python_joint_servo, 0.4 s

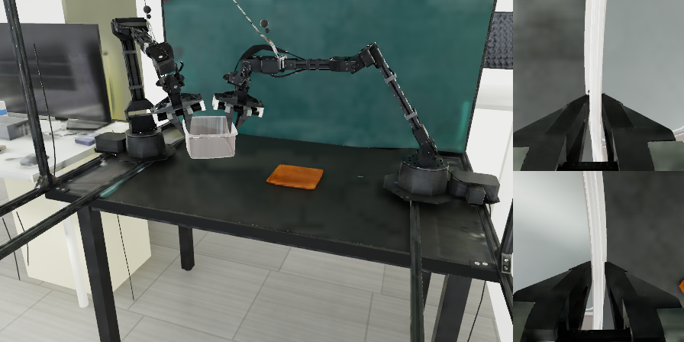R joints 4 34 -32 -3 73 62, -26 113 153, 3 27 -96, 53 -82 -21, 4. L joints -38 -14 34 16 78 -166, -108 234 154, 28 -8 -96, 53 -82 22, 6. Camera -1180 -363 522, 87 30 -38, 33 -95 0
right.servo_j([0.067, 0.591, -0.558, -0.046, 1.267, 1.083])
right.gripper.move(0.004)
left.servo_j([-0.668, -0.249, 0.596, 0.279, 1.359, -2.904])
left.gripper.move(0.006)

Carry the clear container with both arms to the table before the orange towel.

right.servo_j([0.042, 0.519, -0.436, -0.047, 1.209, 1.095])
right.gripper.move(0.000)
left.servo_j([-0.584, -0.258, 0.605, 0.290, 1.325, -2.802])
left.gripper.move(0.000)
